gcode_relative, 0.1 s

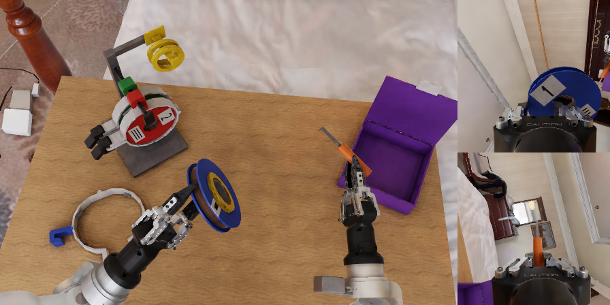R 573 -210 324, 97 18 19, -14 -24 96, 17. L 424 53 423, 66 -58 47, 23 -44 -87, 43. Camera 154 -41 1076, 47 8 -88, 16 -99 0

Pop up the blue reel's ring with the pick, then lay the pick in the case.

T1 G91 G1 X9.2 Y-9.9 Z-12.0 A4.4 B4.9 C-2.5 S0.0
T2 G91 G1 X0.0 Y0.0 Z0.0 A0.0 B0.0 C0.0 S0.0
